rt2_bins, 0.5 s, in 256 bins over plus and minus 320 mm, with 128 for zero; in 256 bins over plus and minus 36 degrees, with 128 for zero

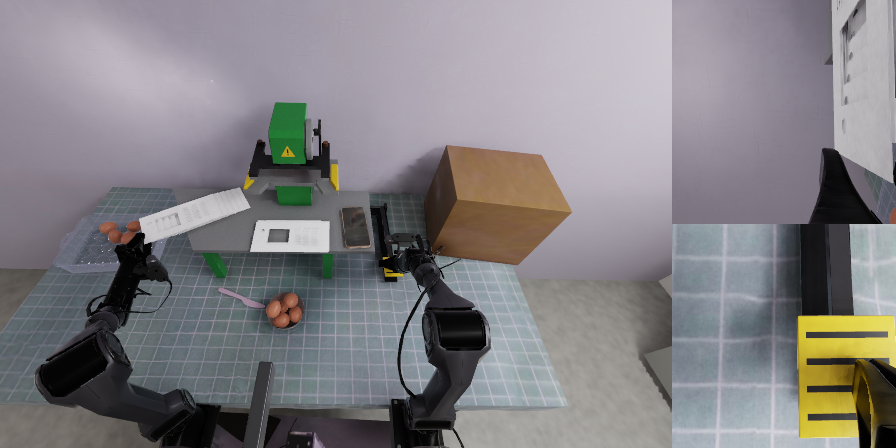R 417 -288 85, 47 1 -88, 2 -100 0, 0. L 405 470 212, 100 8 1, 1 1 -100, 33. Camera -69 -65 893, 63 -2 -78, 0 -100 3

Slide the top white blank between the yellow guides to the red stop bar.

0 128 128 128 128 128 128 255 128 128 128 128 128 128 169
